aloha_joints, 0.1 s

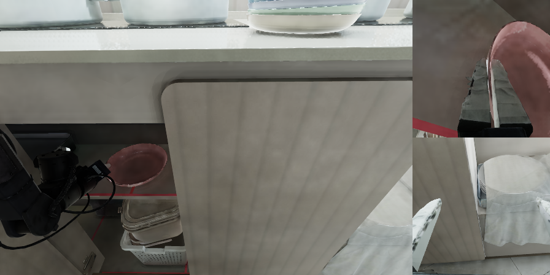R joints 0 -1 -1 2 -3 7, 124 -343 171, 100 -4 -9, -5 -99 -12, 99. L joints 3 127 -39 -70 -4 -35, 500 359 58, 92 1 -39, 24 -82 53, 4. Camera 81 40 461, 82 1 -57, 0 -100 -1
[0.051, 2.220, -0.673, -1.215, -0.067, -0.612, 0.04, -0.006, -0.017, -0.021, 0.038, -0.058, 0.128, 1.00]

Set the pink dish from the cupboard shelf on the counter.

[0.053, 2.050, -0.411, -1.307, -0.092, -0.601, 0.00, -0.006, -0.017, -0.021, 0.038, -0.058, 0.128, 1.00]
